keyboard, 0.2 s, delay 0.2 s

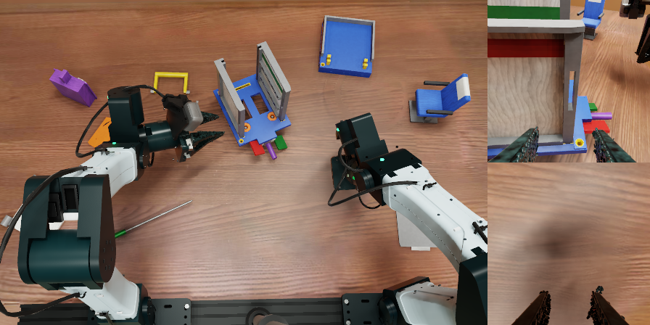R 228 835 273, 8 94 34, 99 -11 8, 23. L -56 767 343, 92 26 30, 32 -2 -95, 32. Camera 899, 0 95 33, 100 0 0

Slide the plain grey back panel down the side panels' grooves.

R> d24 r3 w1 k7 e1 l1
